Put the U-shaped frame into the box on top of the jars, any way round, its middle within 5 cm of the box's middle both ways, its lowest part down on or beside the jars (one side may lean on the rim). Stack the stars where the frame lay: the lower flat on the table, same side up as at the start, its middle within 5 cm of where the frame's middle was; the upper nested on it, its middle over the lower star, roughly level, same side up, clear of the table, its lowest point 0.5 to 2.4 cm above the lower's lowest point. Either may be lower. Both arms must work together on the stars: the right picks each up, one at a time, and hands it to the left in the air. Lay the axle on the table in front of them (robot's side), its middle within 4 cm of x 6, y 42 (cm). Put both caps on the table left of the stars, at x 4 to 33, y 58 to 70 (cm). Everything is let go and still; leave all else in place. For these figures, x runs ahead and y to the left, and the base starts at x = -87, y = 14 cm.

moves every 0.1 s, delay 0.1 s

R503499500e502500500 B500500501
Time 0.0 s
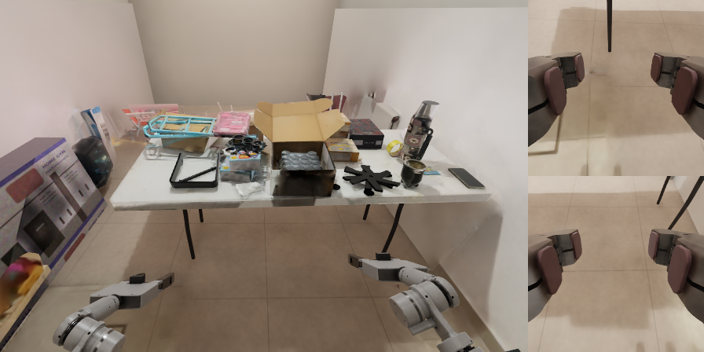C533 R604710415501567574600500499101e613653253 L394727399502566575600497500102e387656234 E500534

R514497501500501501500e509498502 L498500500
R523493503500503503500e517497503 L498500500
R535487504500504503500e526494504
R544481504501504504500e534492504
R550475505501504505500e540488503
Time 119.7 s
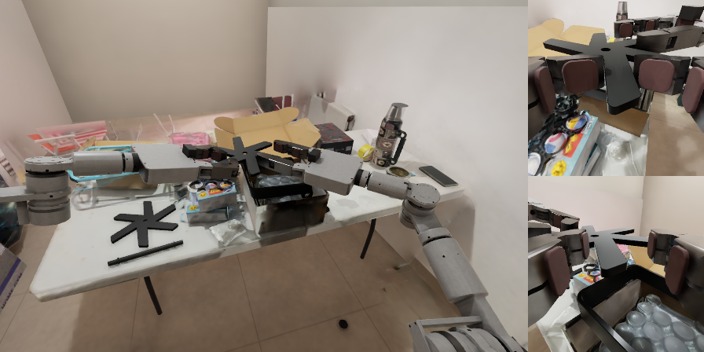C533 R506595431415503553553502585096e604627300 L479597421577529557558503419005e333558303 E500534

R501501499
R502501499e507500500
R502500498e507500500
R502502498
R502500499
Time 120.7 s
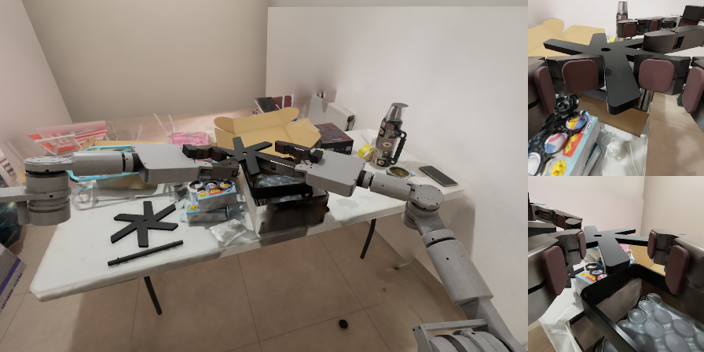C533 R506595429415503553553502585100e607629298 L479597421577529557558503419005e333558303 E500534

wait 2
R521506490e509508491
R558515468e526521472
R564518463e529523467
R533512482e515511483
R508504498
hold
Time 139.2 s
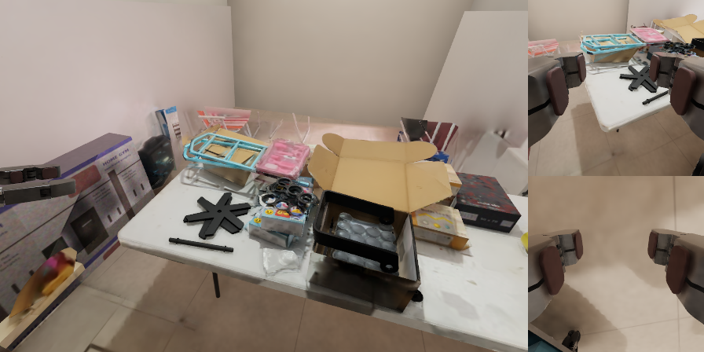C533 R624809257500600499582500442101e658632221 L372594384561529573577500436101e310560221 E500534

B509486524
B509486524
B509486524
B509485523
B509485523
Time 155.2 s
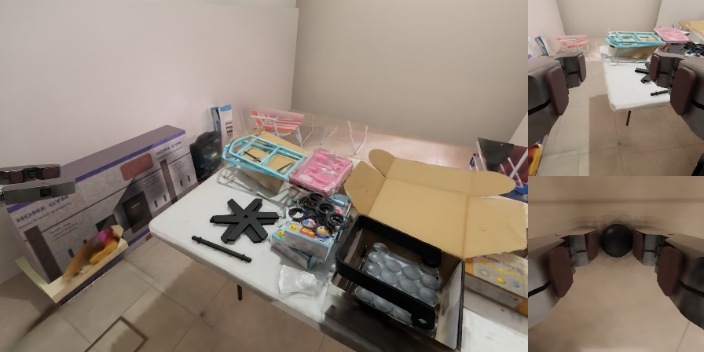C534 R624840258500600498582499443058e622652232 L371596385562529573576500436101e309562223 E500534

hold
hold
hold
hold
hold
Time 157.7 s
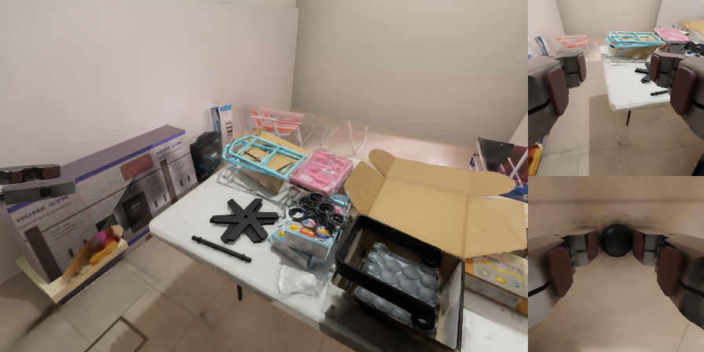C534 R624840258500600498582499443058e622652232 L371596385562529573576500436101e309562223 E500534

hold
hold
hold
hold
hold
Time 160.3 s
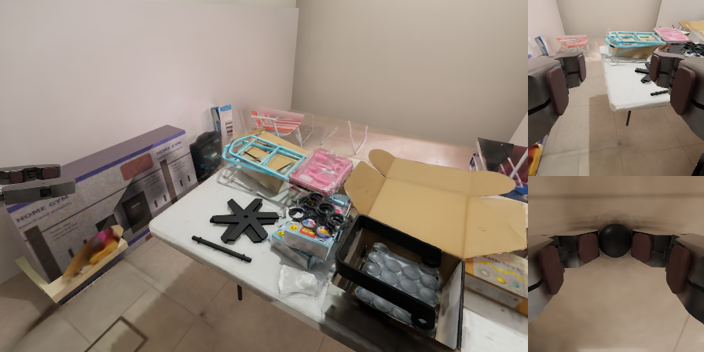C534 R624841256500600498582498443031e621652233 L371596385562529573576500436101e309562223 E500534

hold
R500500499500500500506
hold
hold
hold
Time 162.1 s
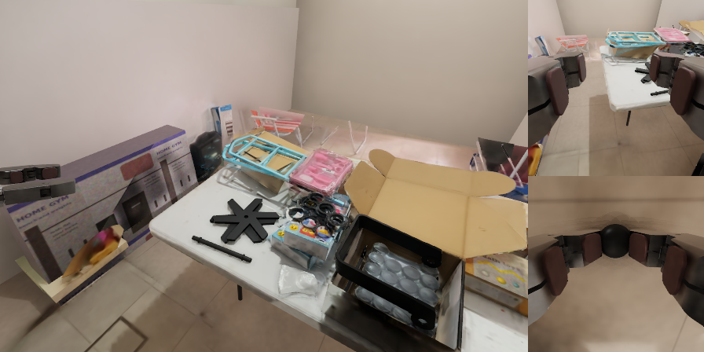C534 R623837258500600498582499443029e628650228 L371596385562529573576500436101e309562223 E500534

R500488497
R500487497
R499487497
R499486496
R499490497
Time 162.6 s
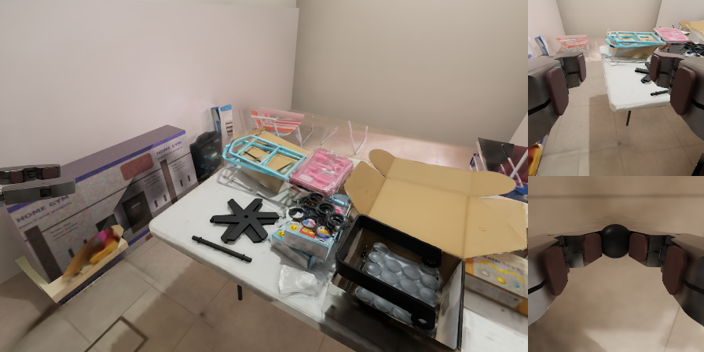C534 R622830256500600498582499443029e636647221 L371596385562529573576500436101e309562223 E500534

R500490498
R499487497
R498487496
R498487496
R499487497
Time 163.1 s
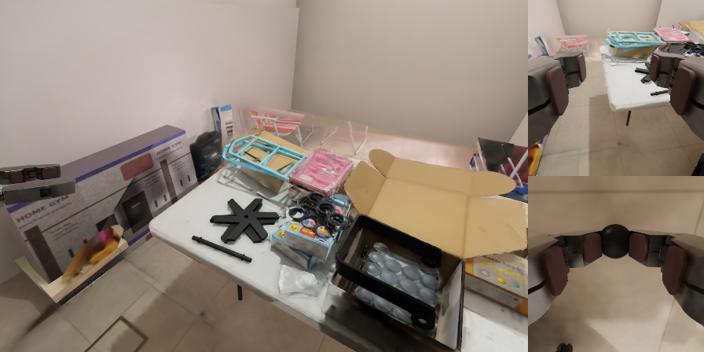C534 R621824254500600498582499443029e640643216 L371596385562529573576500436101e309562223 E500534

R499487496
R498487496
R498486496
R499488497
R500495499
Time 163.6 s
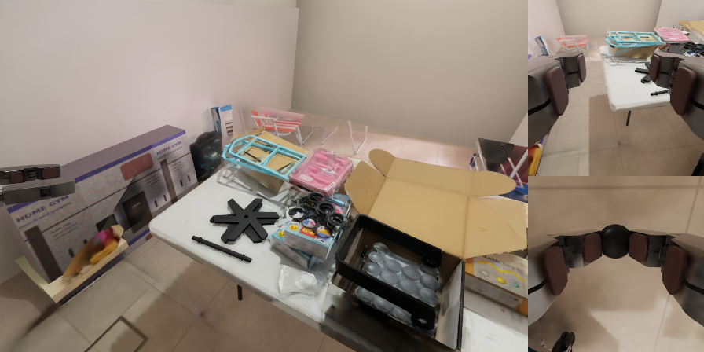C534 R619817252500600498582499443029e644640211 L371596385562529573576500436101e309562223 E500534

hold
R502499501
R501499501
hold
hold
hold
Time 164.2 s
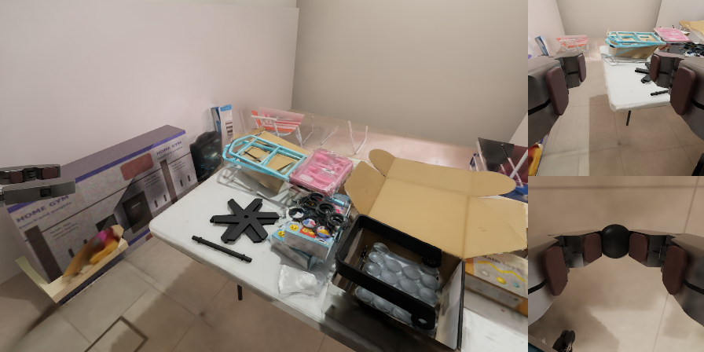C534 R619816251500600498582499443029e645639211 L371596385562529573576500436101e308562223 E500534

B502505501
B504509501
B506514501
B507517501
B507518501
B507519501
B506519502
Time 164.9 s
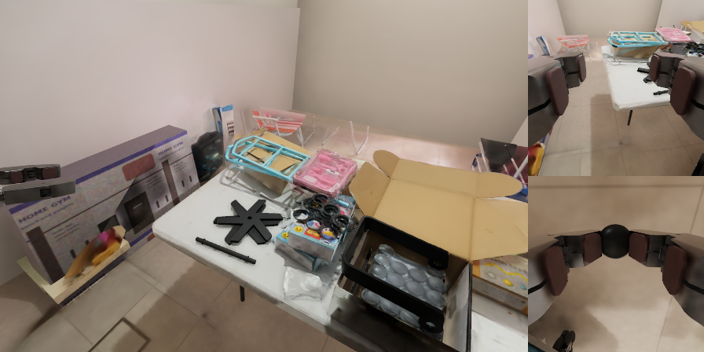C533 R618813251500600498582499443029e644637211 L369593385562529573577500436101e307559222 E500534

B506519502
B506519502
B507519502
B507519501
B507519501
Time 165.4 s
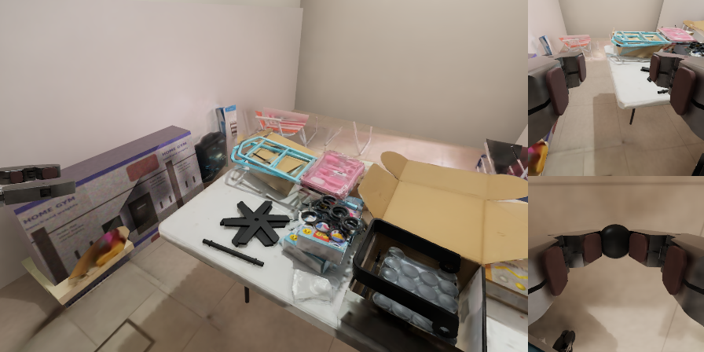C534 R620814251500600498582499443029e646637211 L372594384561529573577500436101e310560222 E500534

B507519502
B507518502
B507518502
B507518501
B506519501
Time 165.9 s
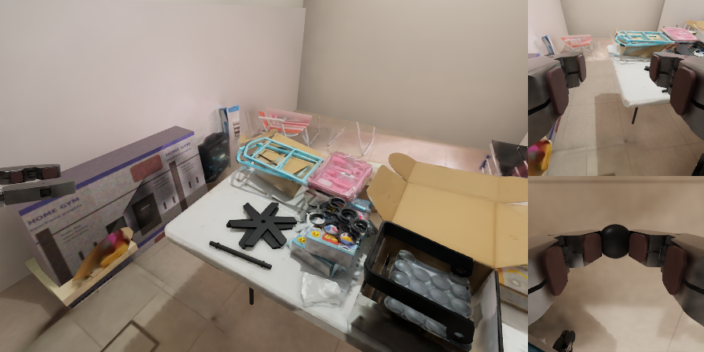C533 R617814252500600498582499442029e642637210 L370594388562529573576500435101e306560226 E500534

B506519502
B506519501
B507519501
B507519502
B507519502
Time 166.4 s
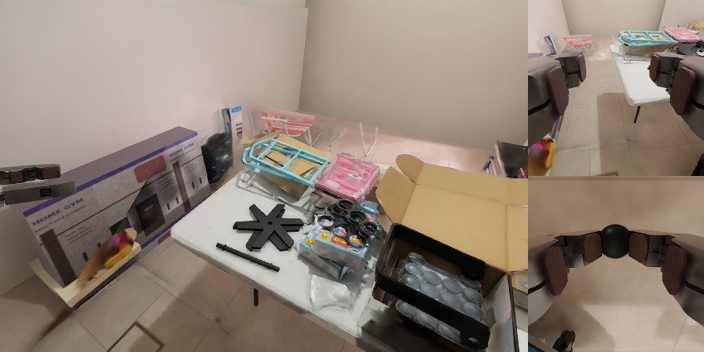C534 R616817248500600498582499443029e641640207 L368597384562529573576500435101e305563221 E500534

B507519502
B507519502
B507519501
B507519501
B507518502
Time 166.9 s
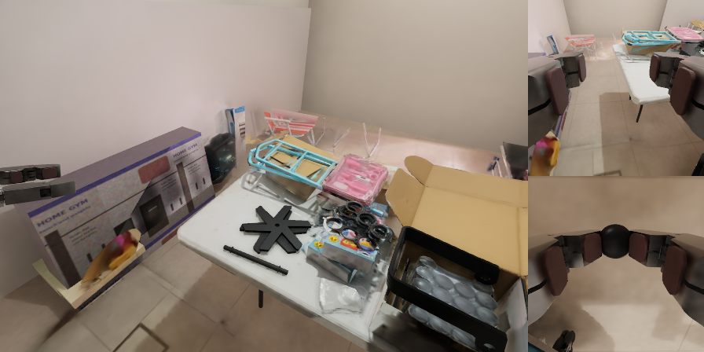C533 R615816247500600498582499443029e640640206 L367596382562529573576500435101e304562220 E500534

B507518502
B506518502
B506519501
B506519501
B507519501
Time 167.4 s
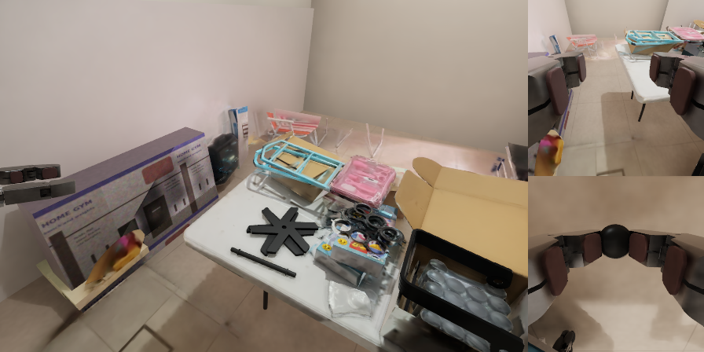C533 R616815251500600498583499444029e642638211 L366595382561529574577500436101e306560219 E500534

B507519502
B507519502
B507519502
B507519501
B507519501
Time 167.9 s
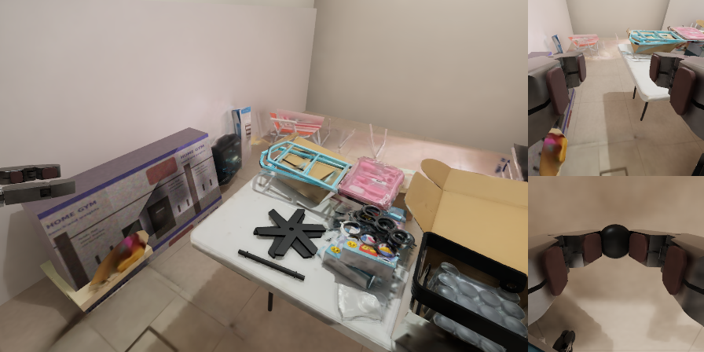C534 R618814252500600498582499443029e644638211 L370594386562529573576500435101e308560224 E500534

B507519502
B507519502
B507518502
B506518502
B506518501
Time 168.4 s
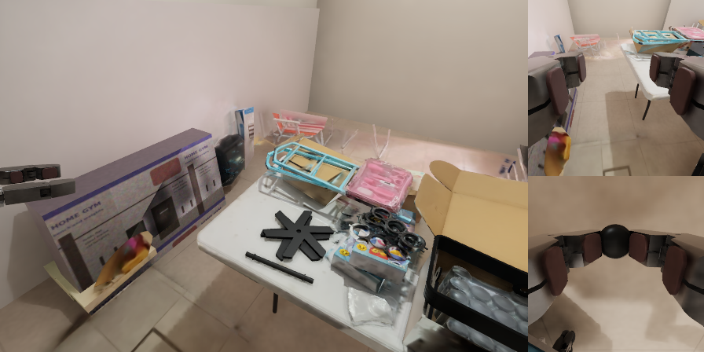C533 R618813252500600498582499443029e644636211 L369593385562529573577500436101e308559222 E500534

B506519501
B507519501
B507519502
B507519502
B507519502
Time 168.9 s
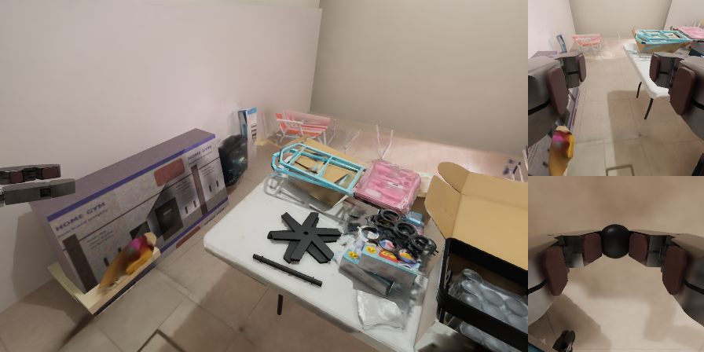C534 R615817251500600498582499443029e641640210 L367597385562529573576500436101e305563222 E500534

B507519502
B507519501
B507519501
B507519501
B507518502
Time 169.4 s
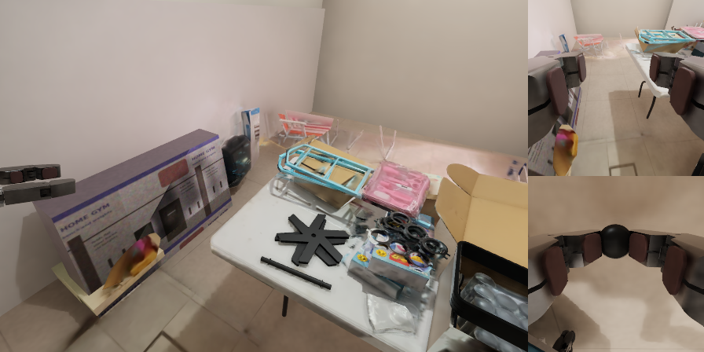C534 R618818251500600498583499444029e644641210 L369597384561529573577500436101e308563221 E500534

B506518502
B506518502
B506519502
B507519501
B507519501
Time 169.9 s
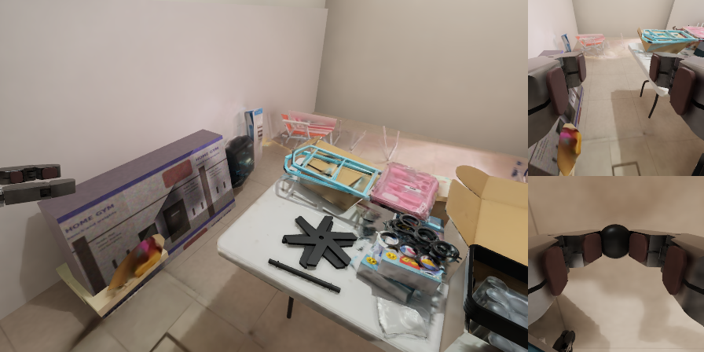C533 R620815250500600498582499443029e646638209 L372595384562529573576500436101e310560221 E500534

B507519501
B507519502
B507519502
B507519502
B507519502
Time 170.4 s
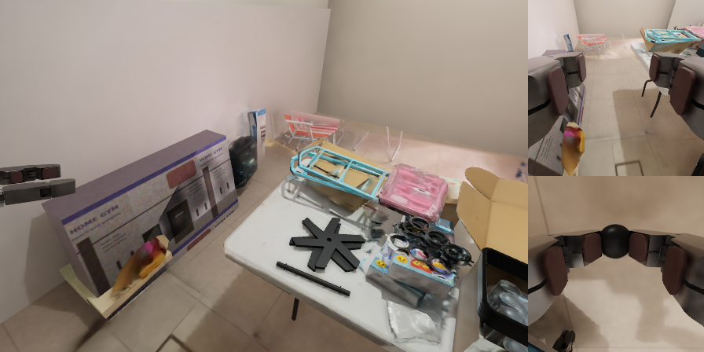C533 R619810254500600498583499444029e646633214 L370590386561529574577500436101e309556223 E500534

B507519501
B507519501
B507518501
B506518502
B506518502
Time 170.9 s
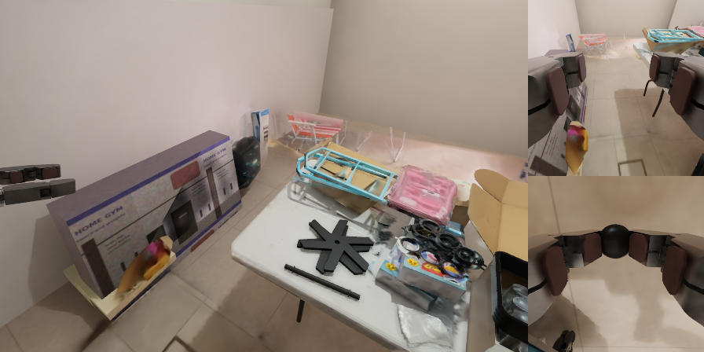C534 R618815253500600498583499444029e644638212 L369594385561529574577500436101e308560222 E500534

B506519502
B507519502
B507519501
B507519501
B507519502
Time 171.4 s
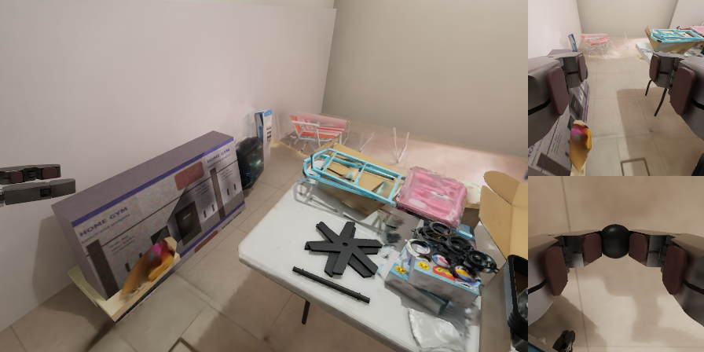C533 R618809251500600498582499443029e643632211 L369589385562529573576500436101e307554223 E500534

B507519502
B507519502
B507519501
B507519501
B507519501
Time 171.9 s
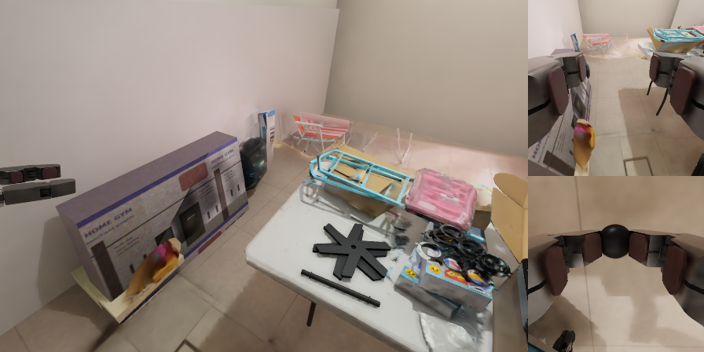C533 R620812250500600498582499442029e646635209 L374592387563529572576500435101e309558226 E500534

B507518502
B507518502
B506518502
B506519502
B506519501
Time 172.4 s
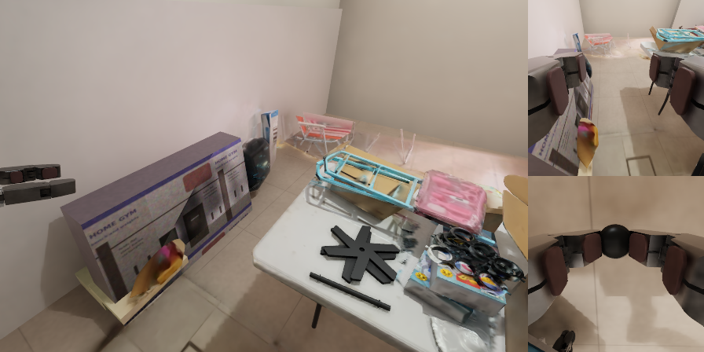C534 R618814254500600498582499443029e644637213 L371594389562529573576500435101e308560226 E500534

B507519501
B507519501
B507519502
B507519502
B507519502
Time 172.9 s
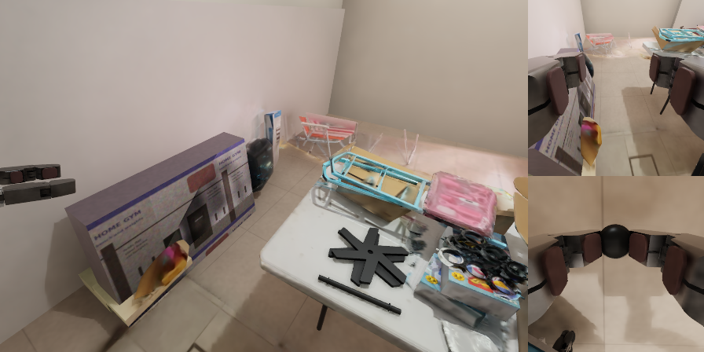C534 R618815251500600498582499443029e643639210 L369595385562529573576500435101e307561223 E500534

B507519502
B507519502
B507518501
B507518501
B507518501
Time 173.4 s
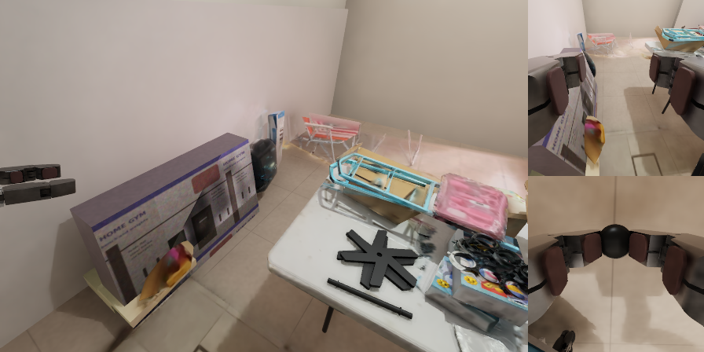C534 R617815252500600498582499443029e643638211 L368595385561529573577500436101e306560222 E500534

B506519501
B506519502
B506519502
B507519502
B507519502
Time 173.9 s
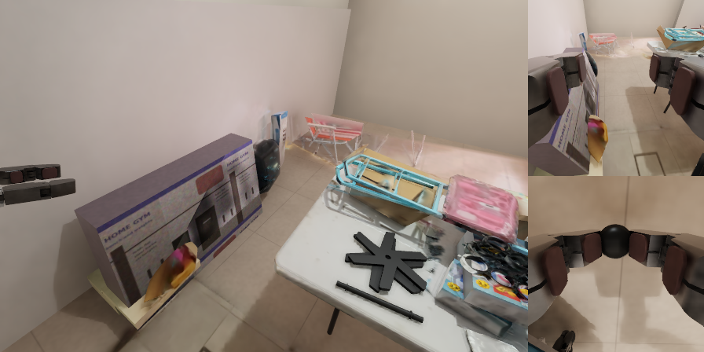C534 R621815255500600498583499444029e647639214 L372595387561529573577500436101e310561224 E500534

B507519501
B507519501
B507519502
B507519502
B507519502
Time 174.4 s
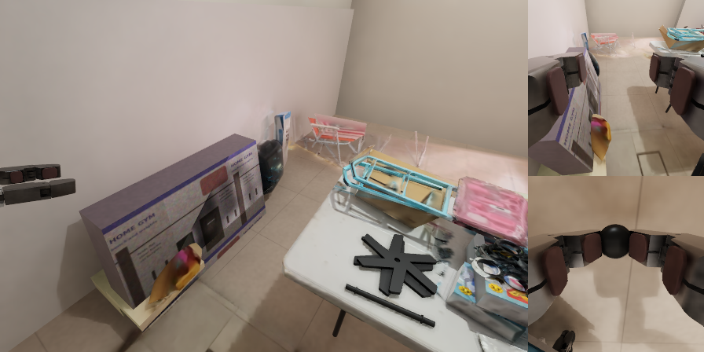C533 R618814253500600498582499443029e644637212 L370594386561529573577500436101e308560223 E500534

B507518502
B507518501
B507518501
B505514501
B503510501
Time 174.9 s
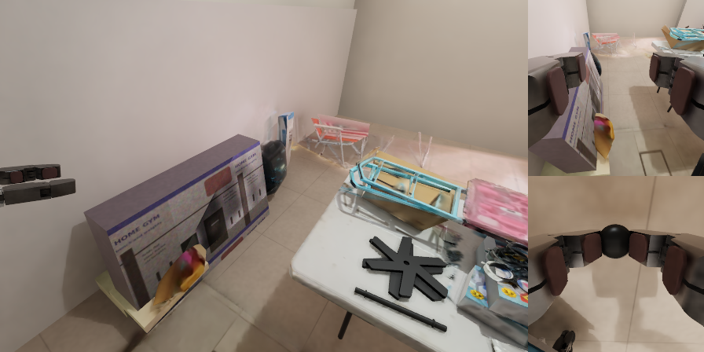C534 R617814250500600498582499442029e643637209 L371594387563529572576500435101e307560225 E500534

B501505501
hold
hold
hold
R502500500e503499501
R505499499500498501500e510495503
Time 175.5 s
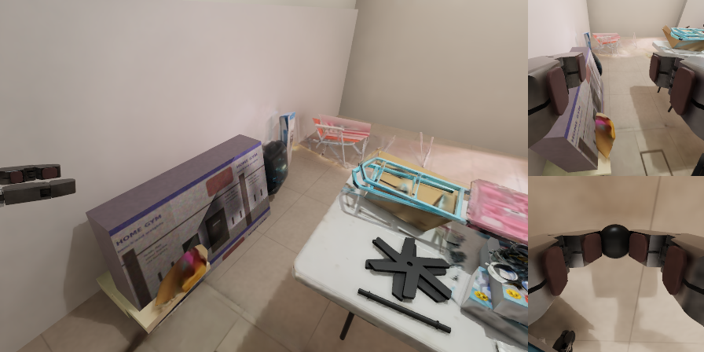C533 R615813255500600498582499443029e641636215 L367593390562529573576500435101e304559228 E500534

R510497496501496503500e520490505
R517494490501495503500e529483507
R524492480499494504500e535478510
R532489467497493504500e539472513
R541483456496494504500e542465514
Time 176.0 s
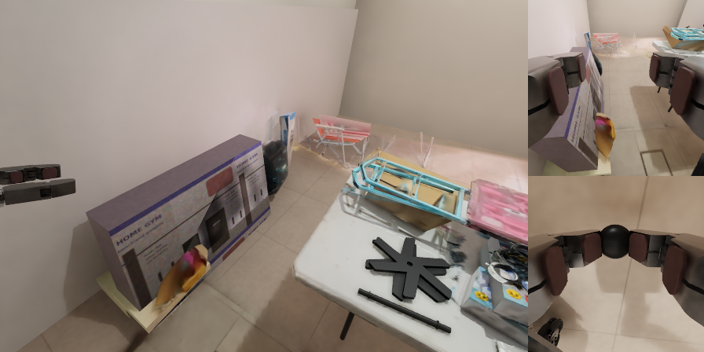C533 R622810248494600497586504449029e654627218 L367593390562529573576500435101e304559228 E500534

R552476440493496504500e544458514
R562468428491499503500e543452515
R574457419490501501500e540446515
R582445412488504500500e536441514
R586433410488507498500e531438513
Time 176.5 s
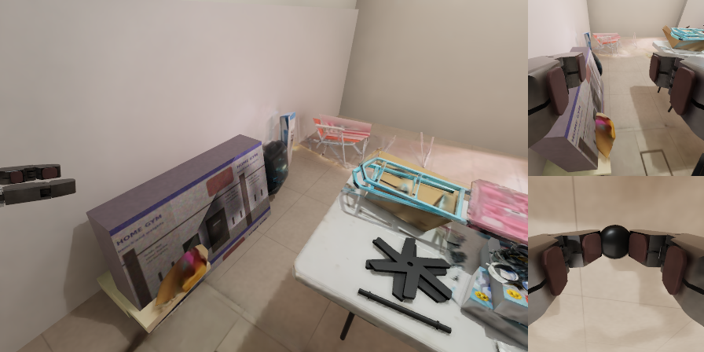C533 R651793212486597482586503449029e676603226 L367593390562529573576500435101e304559228 E500534

R591422414489510495500e526436511
R588413418489515493500e520435512
R580411429491516492500e514439509
R576410436493515491500e509442506
R565413447495514490500e504447505
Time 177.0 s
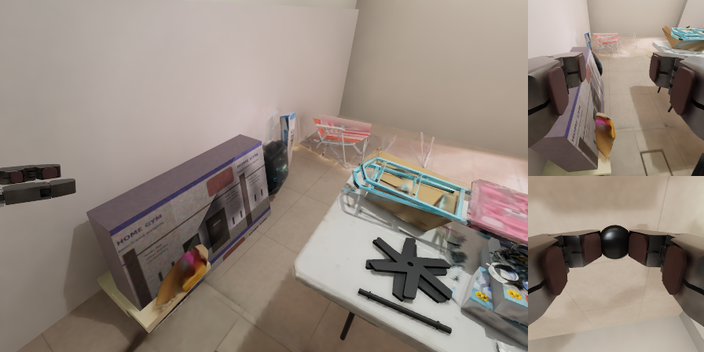C533 R694750170489594468571485432029e687571231 L367593390562529573576500435101e304559228 E500534

R551423459496513491500e501454504
R539435467497511492500e499463501
R531451477499508493500e498472500
R516473489500505496500e499485500
R506490496e499494501
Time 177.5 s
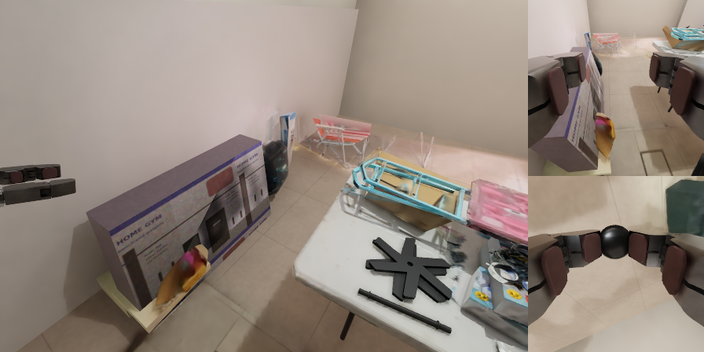C533 R715716152495593465553473420029e688551233 L367593390562529573576500435101e304559228 E500534

R501498499
hold
hold
hold
R503494504e499494501
R513477515503499499500e497480503
